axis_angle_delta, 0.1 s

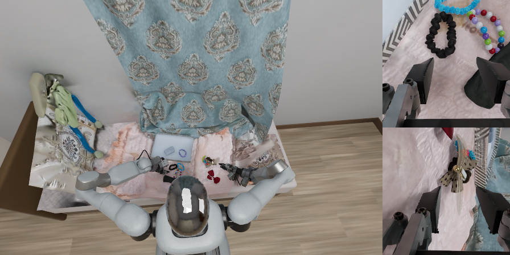R 425 -267 49, 52 75 -41, 23 34 91, 41. L 426 147 65, 18 -43 -89, -92 -39 0, 51. Camera -99 -12 1493, 53 -3 -85, -8 -100 -1

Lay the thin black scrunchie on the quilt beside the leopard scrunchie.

right position: -0.5 -1.1 4.1; rotation: 0.67 -0.11 -0.74 0.6; gripper: 6.0
left position: 0.0 0.0 0.0; gripper: 5.0
